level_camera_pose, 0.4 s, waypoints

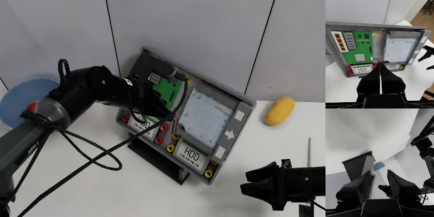R 182 629 267, -84 50 20, -45 -45 -77, 43. L -14 535 423, 52 76 40, 72 -13 -68, 0. Camera 774, -2 79 61, 100 2 0
R545657317416550520455455423043 L496634356552576540572487432000

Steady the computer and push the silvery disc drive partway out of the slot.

R544661321414547522452443433042 L496634356551576541573488433000
